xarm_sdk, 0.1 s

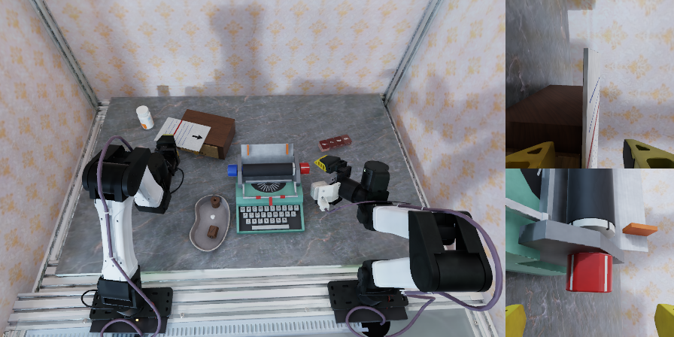R 316 -206 115, 69 64 -34, 44 0 90, 74. L 485 246 77, 99 -5 -10, 10 0 99, 35. Camera -161 14 866, 56 -3 -83, -4 -100 1
right.set_servo_cartesian([315.6, -205.8, 115.2, 110.8, -16.3, 126.7])
right.set_gripper_position(676)
left.set_servo_cartesian([485.1, 246.3, 76.6, 95.8, 0.3, 87.2])
left.set_gripper_position(321)

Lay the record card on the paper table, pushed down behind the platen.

right.set_servo_cartesian([315.5, -205.8, 115.1, 110.8, -16.2, 126.6])
right.set_gripper_position(681)
left.set_servo_cartesian([488.3, 256.2, 75.7, 96.0, 0.3, 85.6])
left.set_gripper_position(327)
